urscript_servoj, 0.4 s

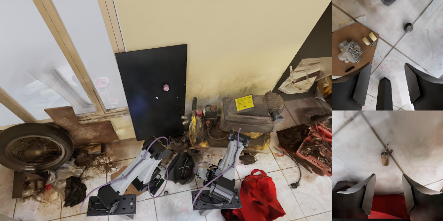R joints -29 188 57 43 -10 -97, 154 -319 83, 11 14 -98, 92 -38 5, 51. L joints -47 172 36 68 0 -3, 142 76 174, 26 -28 -92, -70 -71 2, 63. Camera -148 -25 1443, 54 -1 -84, -5 -100 -2
servoj([-0.5017, 3.2737, 0.9886, 0.7446, -0.1744, -1.6864]) # right
rq_move(104) # right
servoj([-0.8134, 2.9950, 0.6320, 1.1841, 0.0052, -0.0463]) # left
rq_move(71) # left

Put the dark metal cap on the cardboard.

servoj([-0.6738, 3.2150, 1.0403, 0.5669, -0.1701, -1.9424]) # right
rq_move(107) # right
servoj([-0.9844, 3.1159, 0.8372, 1.0263, -0.0307, -0.1074]) # left
rq_move(95) # left
